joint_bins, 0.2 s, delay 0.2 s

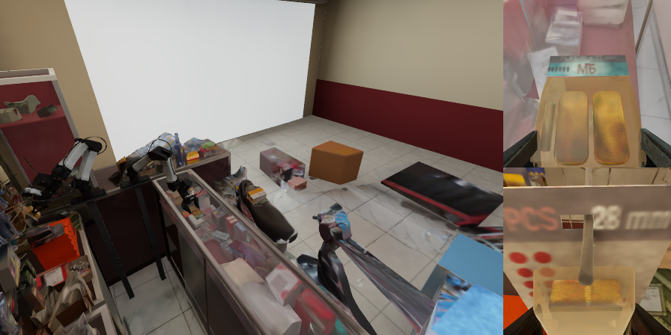R joints -56 49 20 -13 22 19, 92 -401 267, 7 -78 -62, -100 -8 0, 57. L joints 39 144 60 47 27 17, 437 398 70, 84 8 -54, 12 -99 3, 65. Camera 1678 -72 1142, -68 53 -50, 62 79 0

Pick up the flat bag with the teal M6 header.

133 150 124 161 143 132 43 128 127 129 124 128 128 147
